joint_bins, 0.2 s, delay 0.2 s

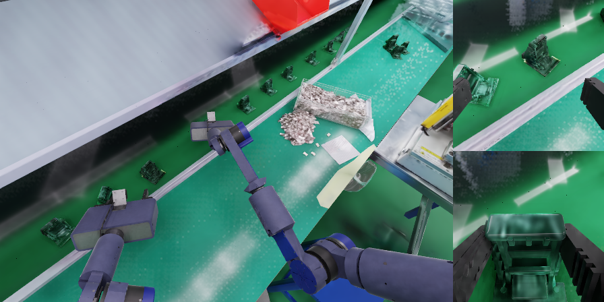R joints -43 112 80 -64 -39 41 29, 790 -66 48, 82 -1 -57, -1 -100 -1, 40. L joints 83 122 -52 -109 60 59 -25, 476 174 135, 82 4 -56, 5 -100 0, 72. Base. Head -8 55. Camera 219 -11 678, 56 -13 -82, -14 -99 6

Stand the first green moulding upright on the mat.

128 129 128 121 132 135 122 88 128 128 128 128 128 128 128 224 128 128 128 128 128
